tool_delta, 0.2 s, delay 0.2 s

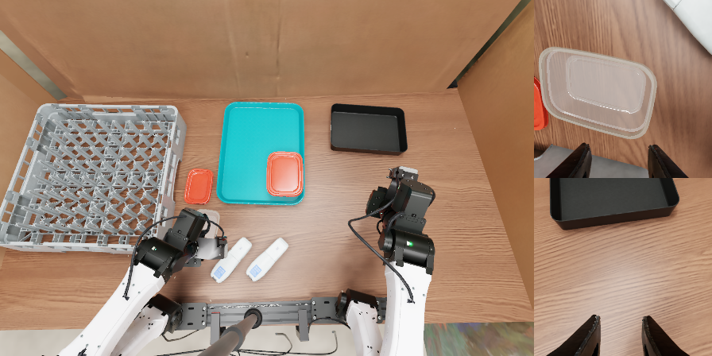R 300 710 243, 20 70 69, 97 -2 -26, 21. L -206 829 134, 2 96 29, -3 29 -96, 34. Camera 945, -1 93 37, 100 1 0

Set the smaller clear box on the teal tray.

R500500500500500500501 L487511520499501511501
